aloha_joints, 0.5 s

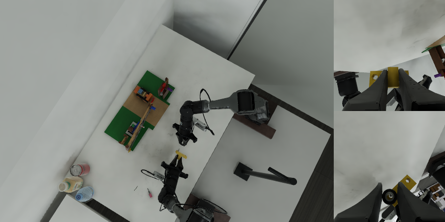R joints 32 114 -75 49 61 110, 257 30 78, -28 60 -75, -89 14 44, 19. L joints -1 97 -26 -89 57 -8, 237 109 65, 18 -83 -53, 96 2 29, 14. Camera 291 131 1440, 8 -14 -99, -86 -50 0
[-0.026, 1.698, -0.461, -1.549, 0.989, -0.148, 0.16, 0.559, 1.994, -1.313, 0.854, 1.058, 1.915, 0.22]

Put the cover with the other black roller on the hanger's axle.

[-0.026, 1.698, -0.461, -1.549, 0.989, -0.148, 0.00, 0.562, 1.998, -1.311, 0.857, 1.065, 1.914, 0.19]
